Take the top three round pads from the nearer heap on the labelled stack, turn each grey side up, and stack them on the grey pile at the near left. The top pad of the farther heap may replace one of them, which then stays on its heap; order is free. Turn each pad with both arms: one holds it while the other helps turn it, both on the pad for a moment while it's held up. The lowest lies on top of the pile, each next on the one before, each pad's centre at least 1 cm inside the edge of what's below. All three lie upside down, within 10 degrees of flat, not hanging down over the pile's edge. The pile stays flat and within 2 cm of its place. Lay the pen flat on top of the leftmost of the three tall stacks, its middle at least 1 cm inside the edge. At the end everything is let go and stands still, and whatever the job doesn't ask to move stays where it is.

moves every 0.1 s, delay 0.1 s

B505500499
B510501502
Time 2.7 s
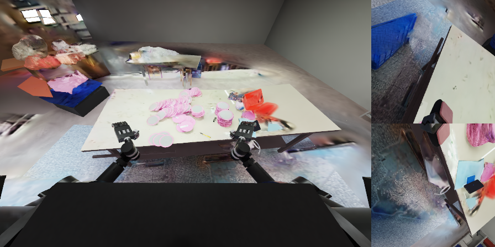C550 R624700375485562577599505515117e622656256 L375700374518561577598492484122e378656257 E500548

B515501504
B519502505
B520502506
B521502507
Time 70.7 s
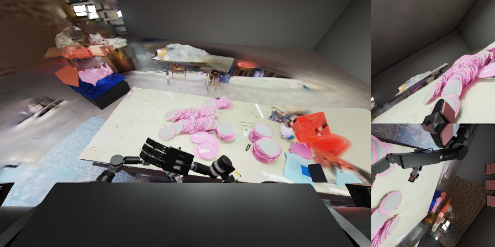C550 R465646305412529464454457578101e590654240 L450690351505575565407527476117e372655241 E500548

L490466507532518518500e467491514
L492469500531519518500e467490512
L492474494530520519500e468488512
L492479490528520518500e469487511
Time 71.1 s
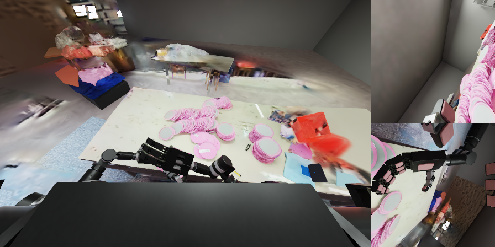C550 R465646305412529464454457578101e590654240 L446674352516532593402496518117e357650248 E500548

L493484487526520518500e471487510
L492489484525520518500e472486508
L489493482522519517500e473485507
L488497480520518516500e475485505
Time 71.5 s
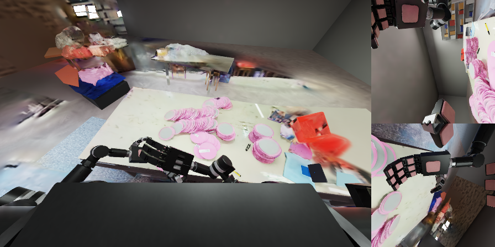C550 R465646305412529464454457578101e590654240 L443669345542503591418459539117e344644252 E500548

L487501481519518516500e477485504
L487504482517517515500e479486504
L486505483514515513500e481487502
L485506484512513512500e483488501
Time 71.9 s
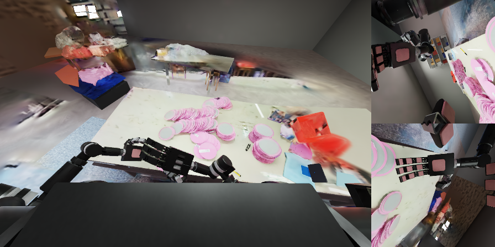C550 R465646305412529464454457578101e590654240 L438670336566492575442431544117e335638253 E500548

L486506486511512511500e486489501
L488506488509510509500e489491501
L490505492506508507500e492493501
L492504494504506505500e495495501
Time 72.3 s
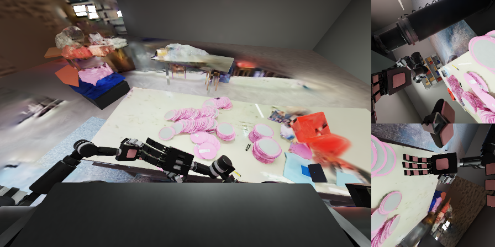C550 R465646305412529464454457578101e590654240 L433673330577493563458419542117e330634253 E500548

L496502497502502503500e497497500
Le499499500
hold
hold
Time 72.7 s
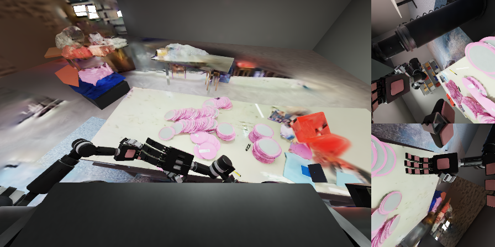C550 R465646305412529464454457578101e591654241 L431673329580494560463417541117e329633254 E500548

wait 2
R507516508499500496500e506501506
R529557530497500487500e523504522
R565599561495502477500e543503541
R606619589493505470500e558498555
R571567557496504482500e536497534
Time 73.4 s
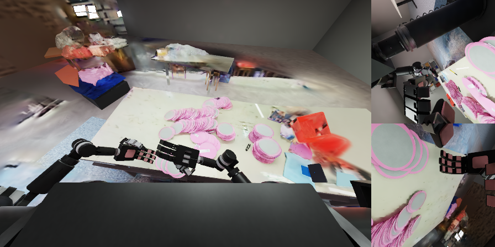C550 R486677324421549462446476581101e603654252 L431673329580494560463417541117e329633254 E500548

R591557565495508482500e539491534
R652577596489514474500e560482549
R601541563494510484500e538487530
R594520551496510488500e532485523
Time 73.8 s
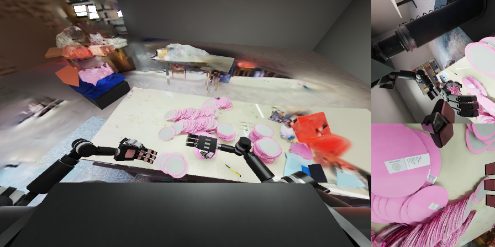C550 R530703351434567466455502589101e621647265 L429671326580494560463417541117e326630251 E500548

R623522559493514486500e541479528
R592510544495512490500e531483520
R534502515498504496500e511494507
R506500502
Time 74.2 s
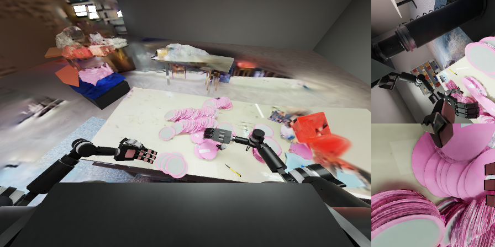C550 R569710370440574470471515594101e633641274 L429671326580494560463417541117e326630251 E500548

hold
hold
hold
R500506500500500500470
R499512500500500500470
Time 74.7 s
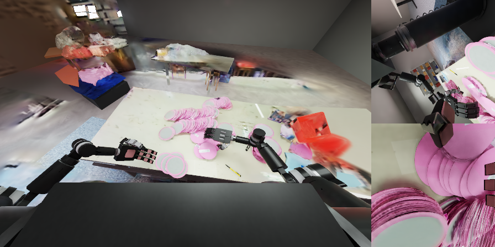C550 R569710370441574470471515594085e633641274 L429671326580494560463417541117e326630251 E500548

R499514499
R499512499
R498506497
R497501494
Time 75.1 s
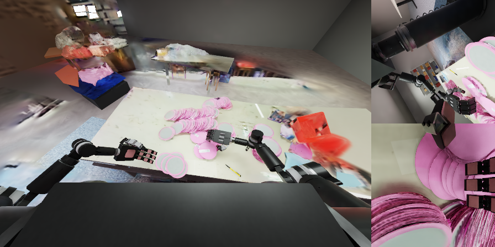C550 R569715369440574470471515594071e630641275 L429671326580494560463417541117e326630251 E500548

R497501489
R496501487
R496501487
R497500489
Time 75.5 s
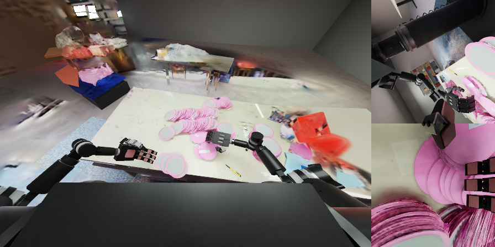C550 R567715365440574469471515594071e631643271 L429671326580494560463417541117e326630251 E500548

R497500490
R497501490
R498501491
R499501494
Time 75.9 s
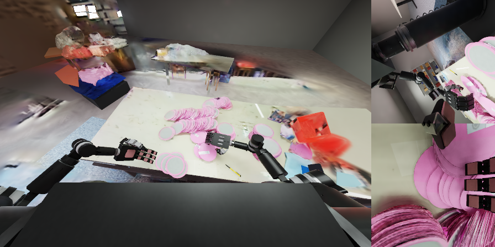C550 R565715360440574469471515594071e633644266 L429671326580494560463417541117e326630251 E500548

R500495498
R500488500
R501487501
R501487501
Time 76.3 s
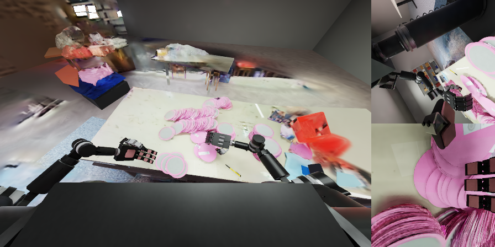C550 R565712360440574469471515594071e634645265 L429671326580494560463417541117e326630251 E500548

R501488501
R501494500
hold
hold
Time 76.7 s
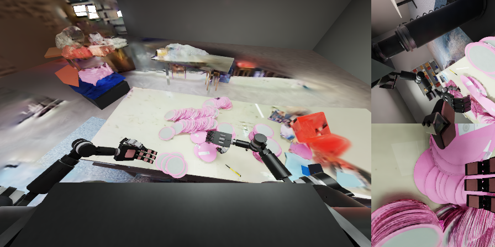C550 R565708360440574469471515594071e636644264 L429671326580494560463417541117e326630251 E500548

hold
R503503505
R506505509
R506505510
R503509506
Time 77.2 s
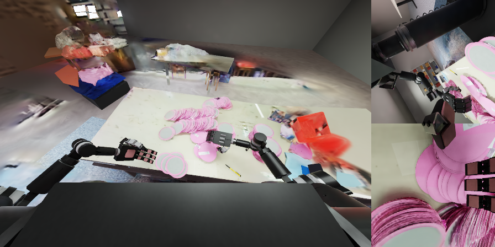C550 R568710363441574469471515594071e635644266 L429671326580494560463417541117e326630251 E500548

R500512501
R499513499
R499512499
R498506496
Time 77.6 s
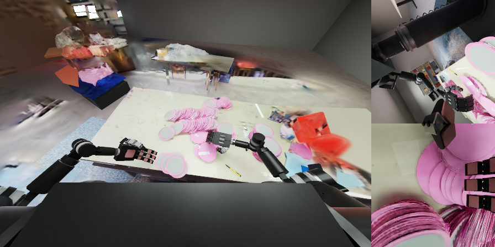C550 R568715363441574470471515594071e633644268 L429671326580494560463417541117e326630251 E500548

R497501494
R497501492
R497501491
R498500491
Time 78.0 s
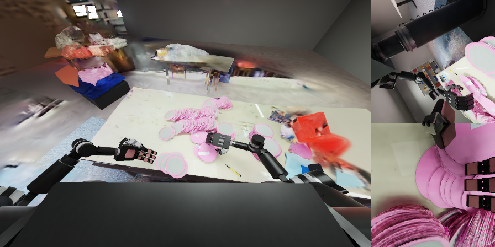C550 R566715361440574469471515594071e633644266 L429671326580494560463417541117e326630251 E500548

R498500492
R499494497
R500488500
R501487501
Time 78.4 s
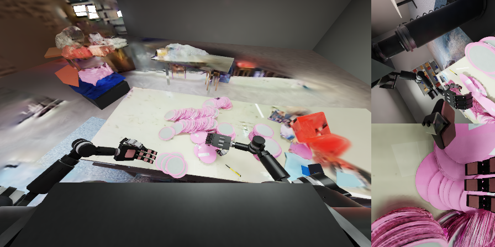C550 R565712358440574469471515594071e635645263 L429671326580494560463417541117e326630251 E500548

R501487501
R501488501
R500494500
hold
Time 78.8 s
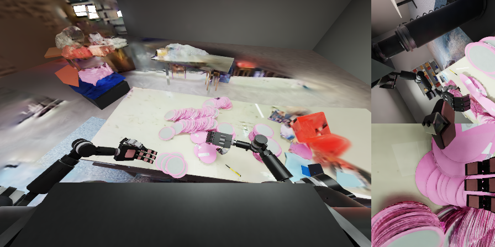C550 R566708359440574469471515594071e637645262 L429671326580494560463417541117e326630251 E500548

hold
hold
R498500499501500501500e499501498
R492502497502500502500e495503495
R485504493503500503500e491506491
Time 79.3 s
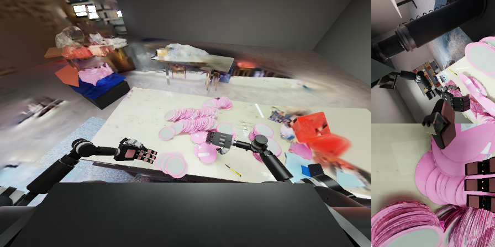C550 R564708358440574471470513595071e635646261 L429671326580494560463417541117e326630251 E500548

R478505489505500504500e487509486
R472506485505500506500e482510482
R469506483506501507500e479511478
R468505482507503507500e477511474
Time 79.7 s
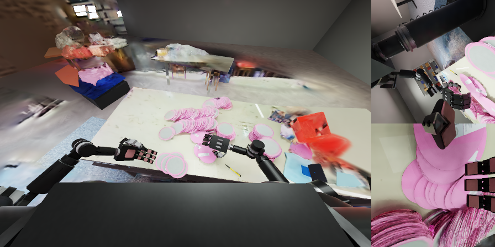C550 R555710354435572477470503595071e630649255 L429671326580494560463417541117e326630251 E500548

R468505480507505507500e475510471
R470504479507506507500e474509469
R472504478506508506500e473507468
R476504479506510506500e472505467
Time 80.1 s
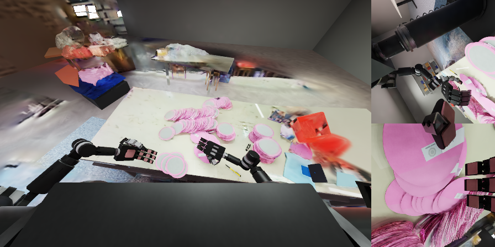C550 R542711346427568492479488597071e619653243 L429671326580494560463417541117e326630251 E500548

R482505479505510505500e473503468
R487505480503511503500e474500469
R491505481503511502500e476499470
R493506481502510502500e478497474
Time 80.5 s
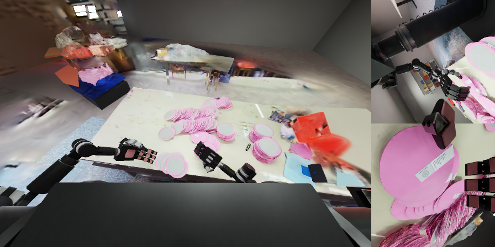C550 R535713338424564513498478597071e607653228 L429671326580494560463417541117e326630251 E500548

R497506484501510501500e481497477
R499505486501508500500e485497481
R499505489500506500500e489497486
R500503494499504500500e493498492
